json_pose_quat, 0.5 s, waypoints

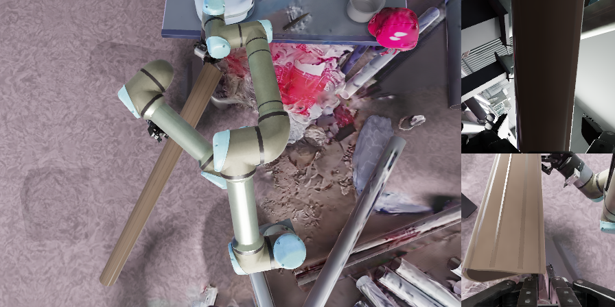R -31 624 560, -20 -6 -98, -66 75 9, 11. L -328 391 363, 24 -90 37, -58 17 79, 87. Camera -139 11 1661, 6 17 -98, 94 -34 0
{"right": {"position": [-0.031, 0.624, 0.560], "rotation": [0.106, 0.355, -0.929, -0.008], "gripper": 0.011}, "left": {"position": [-0.328, 0.391, 0.363], "rotation": [0.761, 0.556, -0.082, 0.324], "gripper": 0.087}}

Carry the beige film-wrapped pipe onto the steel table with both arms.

{"right": {"position": [-0.031, 0.624, 0.559], "gripper": 0.000}, "left": {"position": [-0.312, 0.362, 0.380], "rotation": [0.761, 0.557, -0.082, 0.324], "gripper": 0.088}}
